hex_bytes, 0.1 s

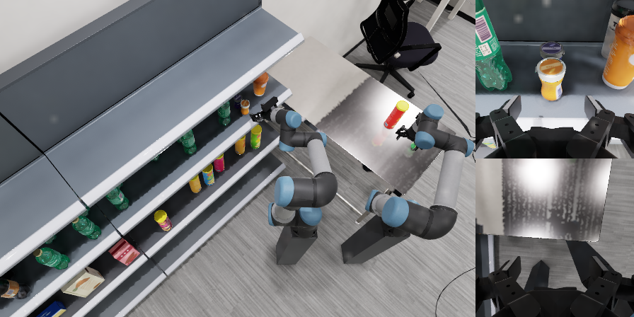R 852 1507 856, 1 100 1, 75 0 -66, 85. L 95 1485 1049, -57 57 59, 72 0 70, 79. Camera 2080, 0 89 46, 100 0 0

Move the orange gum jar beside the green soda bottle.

8008008008008008000007F77F48CE800800800133
